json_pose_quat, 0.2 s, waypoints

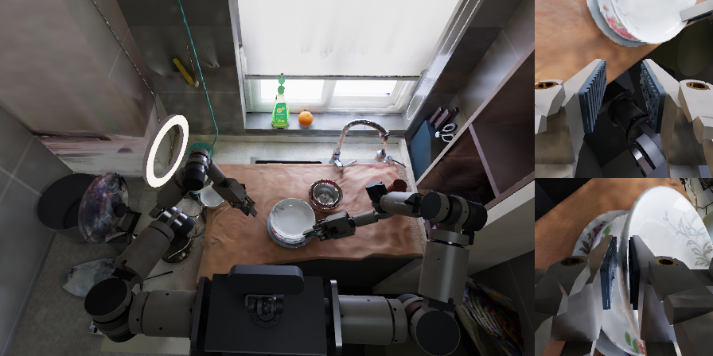R 320 -148 97, -5 79 -61, 60 51 62, 8. L 350 73 234, -17 -43 -88, -31 -83 47, 25. Camera -86 -21 1238, 50 3 -87, 3 -100 -2
{"right": {"position": [0.320, -0.148, 0.097], "rotation": [0.160, -0.276, -0.853, -0.412], "gripper": 0.008}, "left": {"position": [0.350, 0.073, 0.234], "rotation": [0.235, 0.955, -0.172, -0.048], "gripper": 0.025}}

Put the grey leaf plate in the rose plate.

{"right": {"position": [0.321, -0.148, 0.091], "rotation": [0.157, -0.274, -0.854, -0.413], "gripper": 0.000}, "left": {"rotation": [0.234, 0.956, -0.172, -0.047], "gripper": 0.026}}
